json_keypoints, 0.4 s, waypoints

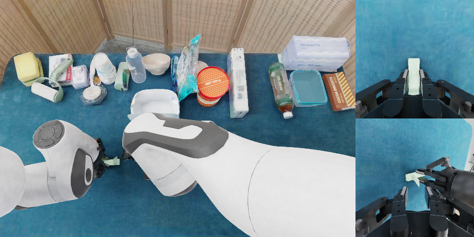R 377 160 114, -4 67 -74, -15 73 67, 30. L 367 270 22, 1 -8 -100, 98 20 0, 16. Camera 237 9 835, 36 3 -93, 10 -99 1
{"right": {"points": [382.1, 78.8, 202.8, 380.6, 141.3, 97.3, 373.3, 177.9, 131.1]}, "left": {"points": [364.9, 279.5, 141.5, 384.4, 273.3, 21.9, 348.8, 266.0, 22.0]}}

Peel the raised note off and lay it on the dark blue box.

{"right": {"points": [382.3, 95.5, 187.6, 380.9, 157.9, 82.1, 373.5, 194.6, 115.9]}, "left": {"points": [364.9, 279.5, 141.5, 376.6, 271.7, 21.9, 356.6, 267.6, 22.0]}}
